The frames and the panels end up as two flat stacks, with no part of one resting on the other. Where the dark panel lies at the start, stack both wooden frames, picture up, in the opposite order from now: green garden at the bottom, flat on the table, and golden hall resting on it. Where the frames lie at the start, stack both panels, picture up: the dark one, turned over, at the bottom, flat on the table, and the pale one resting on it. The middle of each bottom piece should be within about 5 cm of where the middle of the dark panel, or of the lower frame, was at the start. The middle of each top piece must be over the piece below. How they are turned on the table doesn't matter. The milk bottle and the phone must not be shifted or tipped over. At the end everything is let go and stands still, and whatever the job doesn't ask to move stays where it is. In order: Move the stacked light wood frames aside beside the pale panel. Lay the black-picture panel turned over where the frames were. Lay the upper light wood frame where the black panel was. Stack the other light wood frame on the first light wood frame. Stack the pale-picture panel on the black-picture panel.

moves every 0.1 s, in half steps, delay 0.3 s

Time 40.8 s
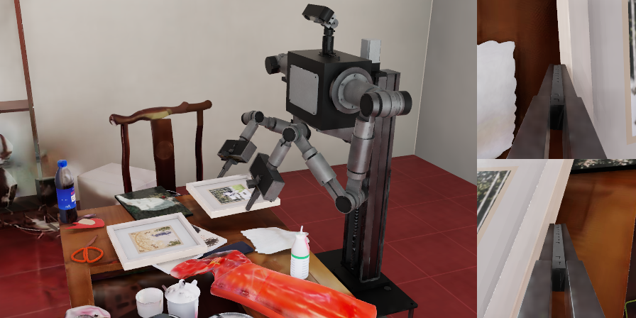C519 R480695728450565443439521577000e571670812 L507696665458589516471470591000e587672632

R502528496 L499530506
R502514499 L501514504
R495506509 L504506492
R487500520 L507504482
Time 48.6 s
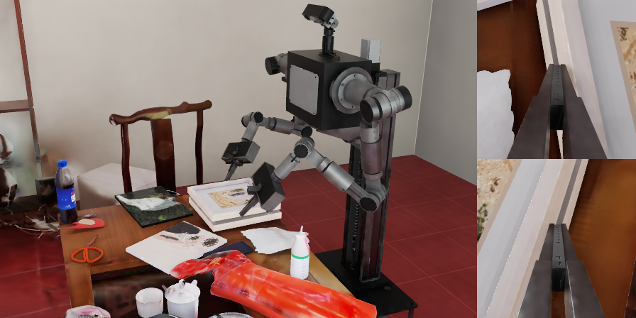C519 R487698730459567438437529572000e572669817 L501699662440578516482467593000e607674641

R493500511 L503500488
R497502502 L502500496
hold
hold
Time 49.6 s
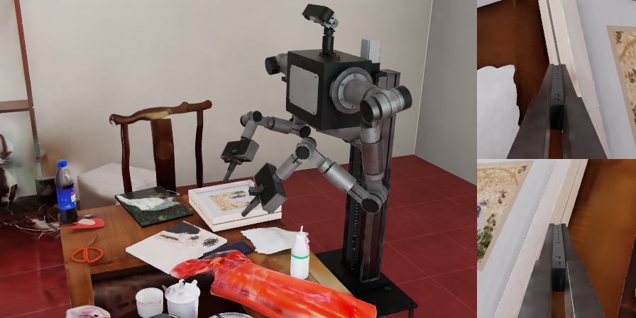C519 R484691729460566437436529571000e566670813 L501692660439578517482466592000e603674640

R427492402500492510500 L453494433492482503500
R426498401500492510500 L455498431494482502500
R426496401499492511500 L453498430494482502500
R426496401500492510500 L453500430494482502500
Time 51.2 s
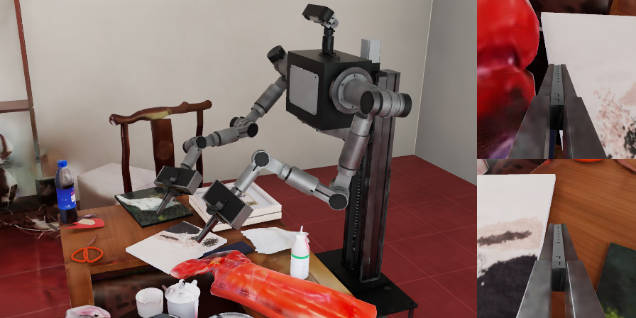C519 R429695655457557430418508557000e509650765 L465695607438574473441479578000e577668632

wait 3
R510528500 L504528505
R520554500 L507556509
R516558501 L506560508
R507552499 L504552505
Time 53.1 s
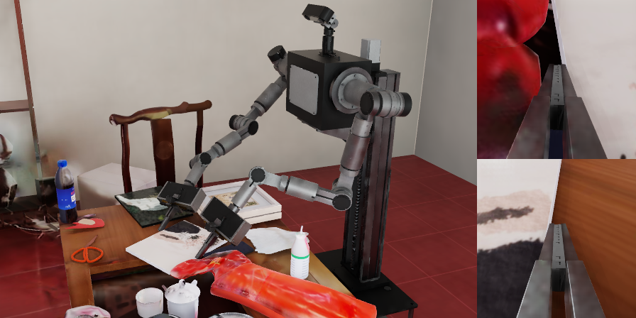C519 R433705651455556430418506557000e510648761 L466707607441575470438482576000e579669633

R503440498 L493438508
R504448499 L493446508
R505472496 L496470508
R505494496 L496492508
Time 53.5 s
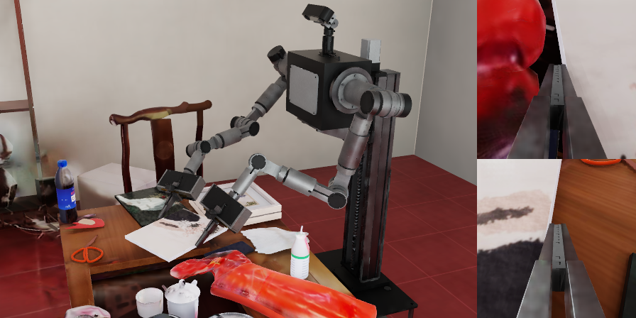C519 R433692651456556430418506557000e511649762 L466694607441574470438482576000e576667633

R505498496 L496500508
R505498496 L495498506
R505498496 L495498506
R505498496 L495498509
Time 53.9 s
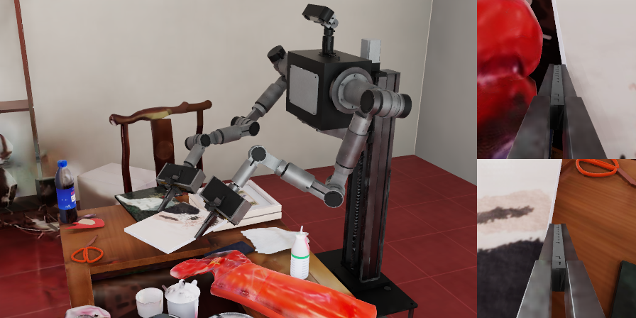C519 R433689651456556430418506557000e511649762 L466691607440574470438481576000e574666634

R505500496 L496498508
R505498496 L496498508
R505498496 L496498508
R502498496 L495498506
R499498508 L488498517
R497498520499504498500 L481498527501506502500
R492498542499510498500 L469496544501512502500
R487498558499512498500 L461496558501514502500
R483500573499516498500 L451494571501518502500
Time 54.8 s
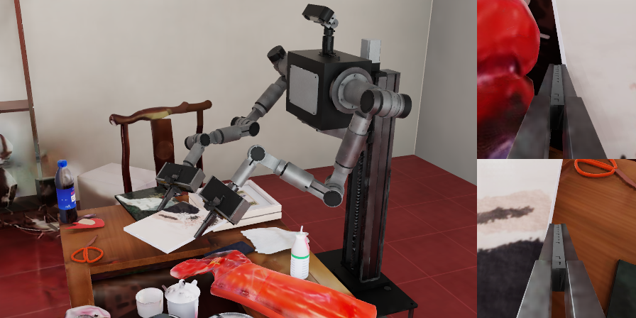C519 R431689655454556431419506559000e513652764 L464691611440574471440481578000e572665635

R481500583499518498500 L444494578501520502500
R478500593499518498500 L437492589501520502500
R477500598499520498500 L433492597501522502500
R477500601499520498500 L432490598502522503500
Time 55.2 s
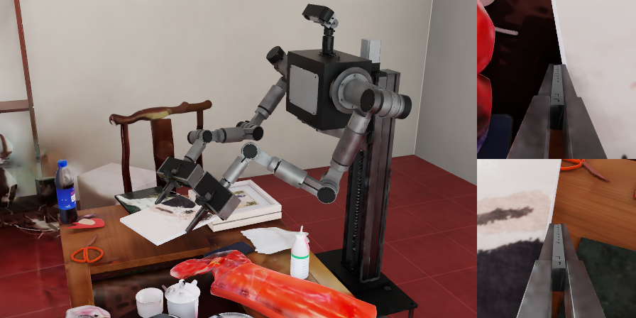C519 R427688673446556438427506568000e517659771 L453691625437575479450482584000e566662637

R479498600499520498500 L432490598502522503500
R478498593499520498500 L435488596503522500500
R479498584497518500500 L440488592503522500500
R482498575497516500500 L444488584502518503500
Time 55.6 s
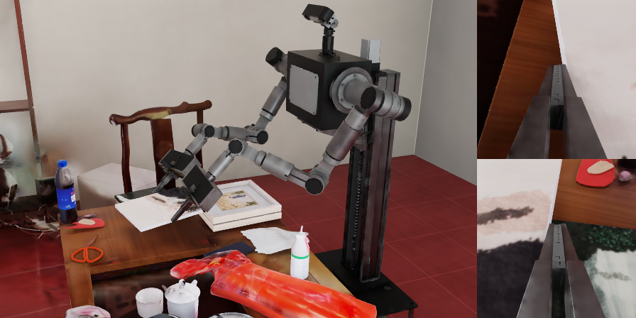C519 R422688693438556446438506578000e522664779 L441691641435575487462482590000e558656640

R484502568499514498500 L449492578502516503500
R491520545499510498500 L464514555501512502500
R496538524 L478532537501508502500
R501550507 L489546521
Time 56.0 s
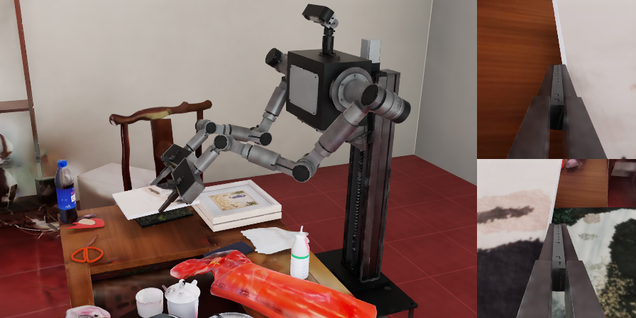C519 R417689711432557455449506585000e526667785 L429690658434575496474482595000e549648644

R502554496 L494550512
R502546493 L499544508
R504536495 L499536508e499502488
R502524496 L498524504e499502486
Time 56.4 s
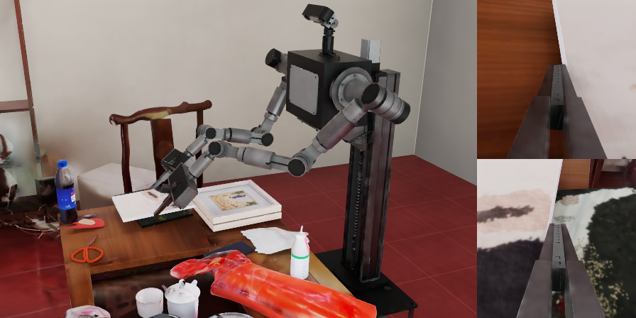C519 R416700715431557456451507587000e527669788 L427700661434575498477482596000e547645644

R502516499 L501516502
R494506512 L503508490
R490502523 L507504477
R494500515 L505502486
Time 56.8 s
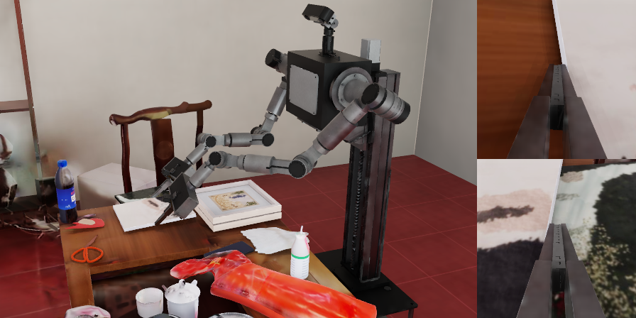C519 R416706715431557455450507586000e528669790 L427706661433574499478482596000e548646642

R498500507 L502502496
hold
hold
hold
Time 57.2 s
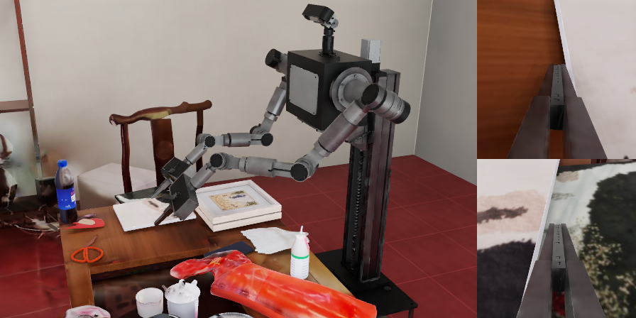C519 R415705717431556454449508586000e527670792 L427705660432573501479479596000e549648641

R500472500500502500540 L500474500500500500540
R500444500500502500540 L500446500500500500540
R507418502500500500540 L507418502500500500540
R512400506500500500540 L514400502500500500540
R524404522500500500540 L533406497501500502540
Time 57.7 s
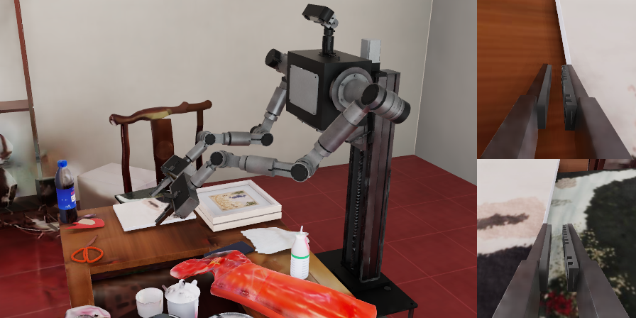C519 R415699717431556455450508586022e527669791 L427700660432574501479480596022e549648641

R536416540500500500540 L554416491500500500540
R532442541500500500530 L553444490500500497530
R525460536500500500517 L543462490500500500517
R513480520 L524482492
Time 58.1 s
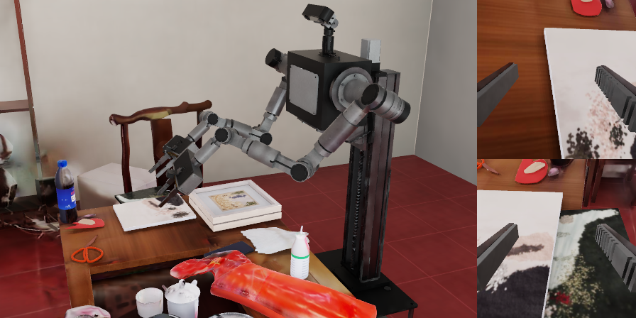C519 R420678721431556454449508586075e526669790 L435679659432574501479479596074e549649640

R502496506 L506498498
hold
hold
hold
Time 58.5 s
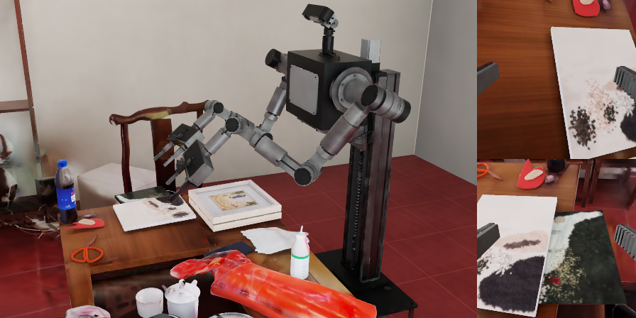C519 R423673726431556454449508586091e527669792 L440674658432573501479479595091e552651639

hold
hold
hold
hold
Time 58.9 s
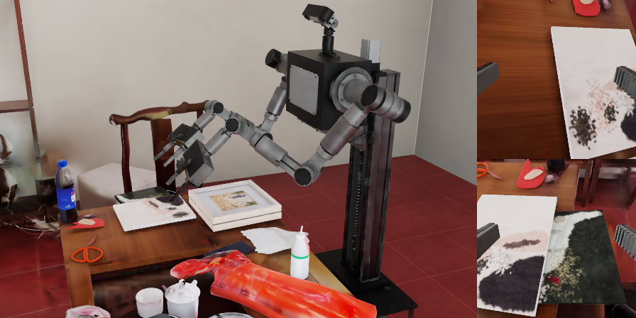C519 R423673726431556454449508586091e527669792 L440674658432573501479479595091e552651639

hold
hold
hold
hold
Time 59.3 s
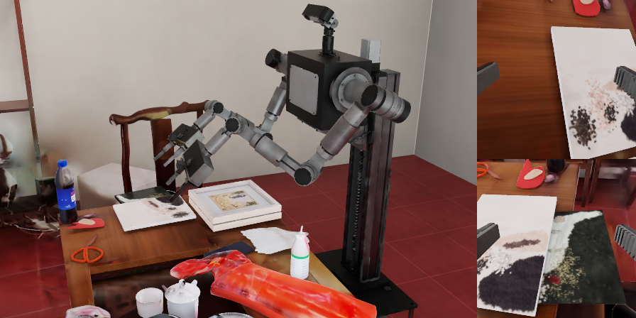C519 R423673726431556454449508586091e527669792 L440674658432573501479479595091e552651639

hold
hold
hold
hold
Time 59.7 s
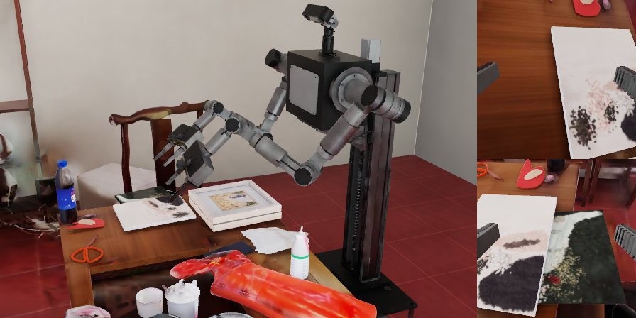C519 R423673726431556454449508586091e527669792 L440674658432573501479479595091e552651639

done
